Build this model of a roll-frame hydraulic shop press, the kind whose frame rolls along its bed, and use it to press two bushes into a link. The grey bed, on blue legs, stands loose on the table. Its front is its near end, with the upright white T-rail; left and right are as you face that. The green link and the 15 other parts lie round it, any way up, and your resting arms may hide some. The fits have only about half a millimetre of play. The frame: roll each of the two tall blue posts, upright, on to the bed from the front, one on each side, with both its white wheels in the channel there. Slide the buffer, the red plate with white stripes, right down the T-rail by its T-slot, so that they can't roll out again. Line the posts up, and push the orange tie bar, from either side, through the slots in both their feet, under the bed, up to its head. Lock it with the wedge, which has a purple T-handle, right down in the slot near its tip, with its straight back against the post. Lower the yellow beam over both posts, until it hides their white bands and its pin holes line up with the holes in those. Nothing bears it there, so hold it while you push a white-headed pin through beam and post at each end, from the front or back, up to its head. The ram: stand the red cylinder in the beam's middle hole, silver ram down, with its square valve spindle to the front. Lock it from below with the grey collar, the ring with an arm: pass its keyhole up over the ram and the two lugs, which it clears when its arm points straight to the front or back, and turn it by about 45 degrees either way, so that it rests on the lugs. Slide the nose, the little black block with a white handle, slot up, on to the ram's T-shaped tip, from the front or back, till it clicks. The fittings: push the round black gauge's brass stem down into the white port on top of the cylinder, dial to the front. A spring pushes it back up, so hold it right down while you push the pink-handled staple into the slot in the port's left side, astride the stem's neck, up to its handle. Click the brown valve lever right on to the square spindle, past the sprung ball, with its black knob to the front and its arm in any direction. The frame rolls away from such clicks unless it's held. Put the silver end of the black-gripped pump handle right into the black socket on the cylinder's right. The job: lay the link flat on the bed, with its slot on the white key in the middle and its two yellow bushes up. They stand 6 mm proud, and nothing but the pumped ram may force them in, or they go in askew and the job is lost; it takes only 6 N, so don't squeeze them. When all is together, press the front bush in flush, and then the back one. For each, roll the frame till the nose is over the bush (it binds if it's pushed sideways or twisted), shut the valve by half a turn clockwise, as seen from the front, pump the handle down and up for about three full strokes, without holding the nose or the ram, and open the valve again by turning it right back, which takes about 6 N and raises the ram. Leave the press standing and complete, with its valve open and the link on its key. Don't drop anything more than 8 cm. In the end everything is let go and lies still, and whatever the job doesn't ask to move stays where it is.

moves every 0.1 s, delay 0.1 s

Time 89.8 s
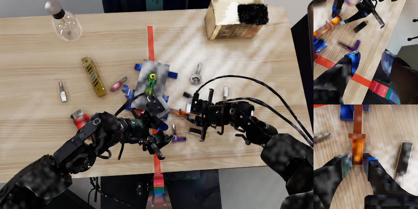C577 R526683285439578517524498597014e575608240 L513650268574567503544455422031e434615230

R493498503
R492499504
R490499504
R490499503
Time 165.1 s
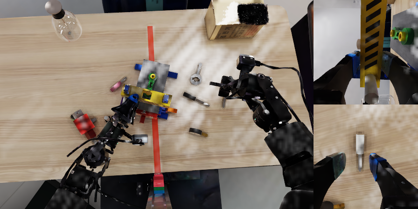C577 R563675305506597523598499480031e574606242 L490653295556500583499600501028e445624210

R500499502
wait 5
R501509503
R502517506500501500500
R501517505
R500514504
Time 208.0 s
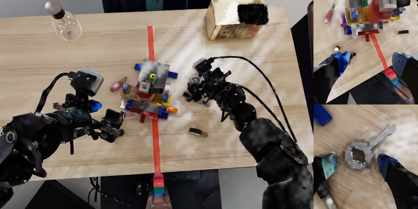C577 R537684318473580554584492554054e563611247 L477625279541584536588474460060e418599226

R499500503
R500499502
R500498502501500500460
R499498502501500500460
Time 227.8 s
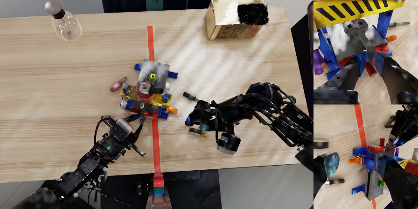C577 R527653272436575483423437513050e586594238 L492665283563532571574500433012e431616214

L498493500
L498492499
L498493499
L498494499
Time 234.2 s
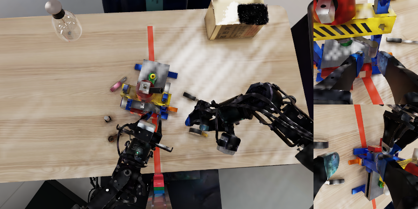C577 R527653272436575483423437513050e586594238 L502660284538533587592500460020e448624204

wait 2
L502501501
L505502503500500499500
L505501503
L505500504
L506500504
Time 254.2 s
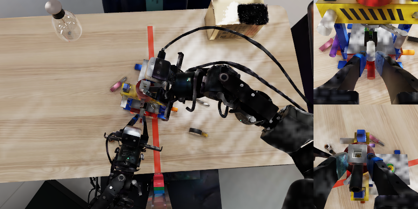C577 R494634295426564519525500597024e575597251 L491662283523529593597502475012e451623196

R501501503
R501501503
R501501503
R501501503
R501501502
R501501502
R501501503
R501501503 L500500502500499499490
R501501503 L500500504500499498490
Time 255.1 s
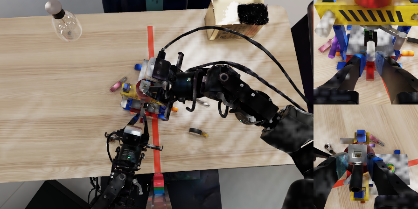C577 R494634295426564519525500597024e575597251 L492662283523529593597501475012e451623197

R501501503 L501500505
R501501503 L501499505
R501501503 L501499505
R501501503 L501499505
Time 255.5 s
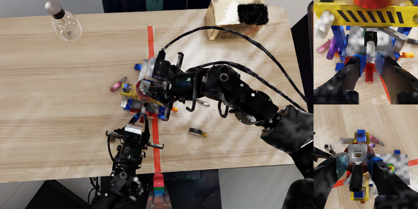C577 R494634295426564519525500597024e575597251 L492662285523529593597501475012e452623198

R501501502 L501499507
R501501502 L502498508
R501501503 L502498508
R501501503 L502498508
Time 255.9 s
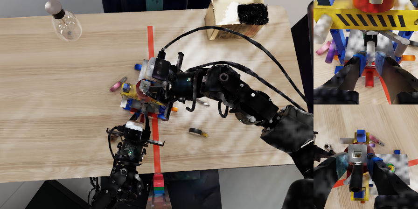C577 R494634295426564519525500597024e575597251 L493662287523530593597500476012e453624199

R501501503 L501498509
R501501503 L501498506
R501501503 L501498506
R501501503 L501498506
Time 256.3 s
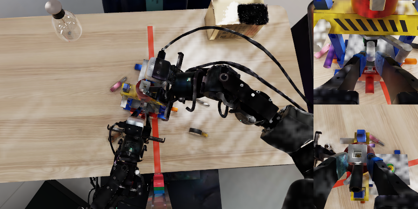C577 R494634295426564519525500597024e575597251 L493662289523530593597500475012e453625201

R501501503 L501498505
L500498504
L500498503
L500500500
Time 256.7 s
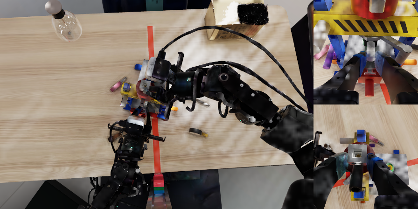C577 R494634296426565520526500597024e575597251 L493662290523530593597500475012e454625201

hold
hold
hold
hold
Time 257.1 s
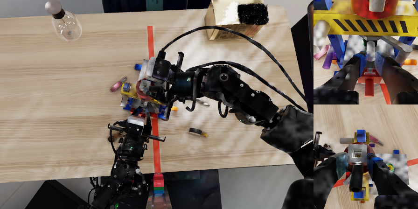C577 R494634296426565520526500597024e575597251 L493662290523529593597500475012e454625202

L500500500499500500514
L500500500499500500510
L500500500500500500507
hold
hold
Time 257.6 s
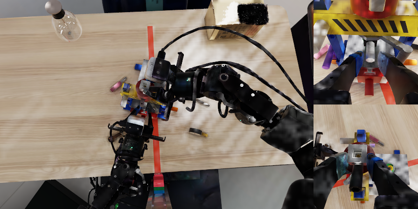C577 R494634295426565520526500597024e575597251 L493663290523530593597500476021e453625201

hold
L496495486
L491491473
L492496475
L487502478494503505517
L481501479491506508517
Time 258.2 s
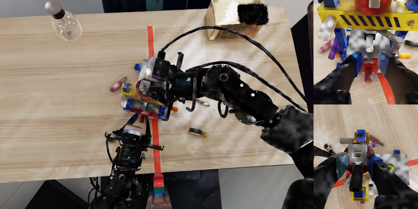C577 R494634295426565520526500597024e575597251 L492660283524531592597499475024e450622196

L476501481490508510510
L476506483488509511500
L479505488487510512500
L481504490487510512500
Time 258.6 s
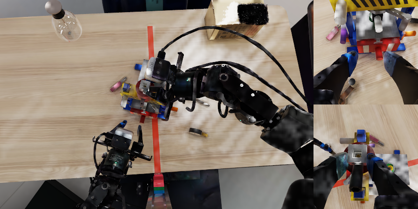C577 R494634295426565520526500597024e575597251 L483662275528551581593507463037e439616194

L483503493488509512500
L484503494489509512500
L486502496489510511500
L487502497488509511500
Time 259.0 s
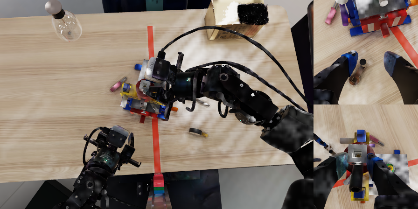C577 R494634295426565520526500597024e575597251 L479664271529568567587511452037e432613197

L488502499489509511500
L489502500489509511500
Re499505498 L489503500489509511500
Re499505498 L490502500489509511500
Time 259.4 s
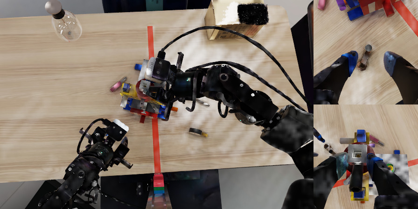C577 R494634295426565519525500597024e575597251 L474666269525583549579512440037e428612203

L490503501489509511500
L490504502489509511500
L490505502489509511500
L492505501489509510500
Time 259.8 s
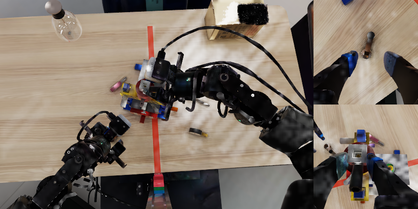C577 R494634295426565520526500597024e574598251 L470668267517594530569510428037e428613210

L492504502489508510500
L492504502491507509500
L495503503493505506500
L495503501494504505500
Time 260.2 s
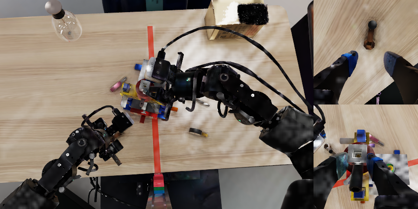C577 R494634295426565520526500597024e574598251 L467670267508599513560506420037e430615218

L495504501494505506500
L494504500493505506500
L495503500494504505500e498494518
L497502502497502503500e496493513
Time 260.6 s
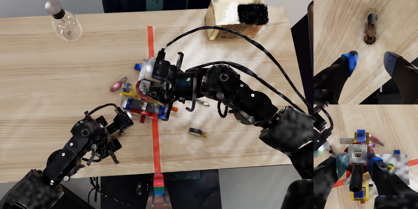C577 R494634295426565520526500597024e574598251 L466672265501600501553500415037e431615222

L495500504
L496499504
L497500501
L497500500
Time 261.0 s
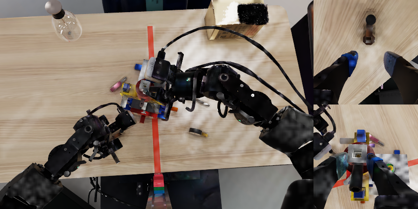C577 R494634295426565520526500597024e574598251 L466672266500600500552500415037e431614225

L497500500
L497500500
hold
hold
hold
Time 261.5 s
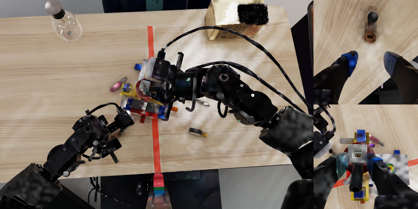C577 R494634295426565520526500597024e574598251 L465672266499600500553501415037e431614225

hold
L500510500
L501519500500501499500
L502519498
L503516497
L503514498e501500504
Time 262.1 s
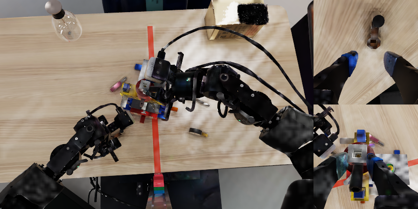C577 R494634295426565520526500597024e574598251 L464678267500600501553501415037e431615225

L503512498e501499505
L501507500
L501506502
L502507501
